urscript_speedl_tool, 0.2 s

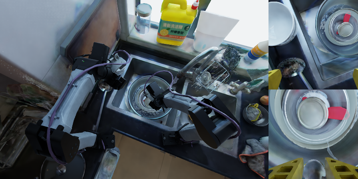R 132 802 227, 1 98 20, 70 -15 70, 27. L -104 596 306, 28 91 30, 74 -1 -67, 94. Camera 969, -1 93 37, 100 1 0

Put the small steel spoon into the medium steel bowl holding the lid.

speedl(in_tool([0.073, -0.050, 0.101, 0.10, -0.43, -0.18]), a=5) # right
rq_move(192) # right
speedl(in_tool([0.000, 0.000, 0.000, 0.00, 0.00, 0.00]), a=5) # left
rq_move(1) # left
